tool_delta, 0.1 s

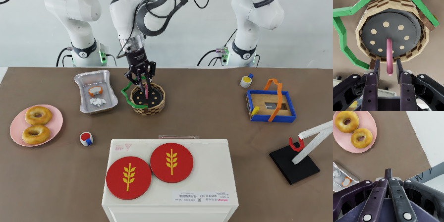R -582 561 704, 0 100 0, -88 0 48, 0. L -60 788 702, 25 91 -34, 81 -1 58, 30. Camera 887, 2 80 59, 100 -3 0

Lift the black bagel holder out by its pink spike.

R500500500 L500502501500500500470
